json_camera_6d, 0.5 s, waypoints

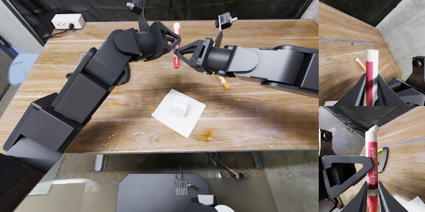R 59 -149 399, -79 -35 51, 54 1 84, 17. L 45 -186 401, 79 -34 51, 54 0 -84, 17. Base. Camera 463, 0 -50 -87
{"right": {"position": [0.059, -0.149, 0.399], "rotation": [0.298, -0.937, -0.183, 0.543, 0.008, 0.840], "gripper": 0.017}, "left": {"position": [0.045, -0.186, 0.401], "rotation": [-0.289, -0.941, -0.178, 0.536, -0.004, -0.844], "gripper": 0.017}, "base": [0.000, 0.000, 0.000]}

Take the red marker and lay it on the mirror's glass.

{"right": {"position": [0.059, -0.148, 0.398], "rotation": [0.297, -0.937, -0.182, 0.542, 0.008, 0.840], "gripper": 0.040}, "left": {"position": [0.046, -0.186, 0.399], "rotation": [-0.281, -0.943, -0.176, 0.531, 0.000, -0.847], "gripper": 0.000}, "base": [0.000, 0.000, 0.001]}
